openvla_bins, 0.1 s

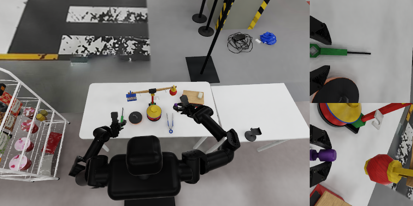R 187 21 1413, -39 -20 90, 84 -47 26, 25. L -299 156 1425, -1 -21 98, 100 -1 1, 41. Camera 1395, 1 -49 -87

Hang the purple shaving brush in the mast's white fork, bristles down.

122 123 125 139 124 131 0 129 127 127 129 128 128 128
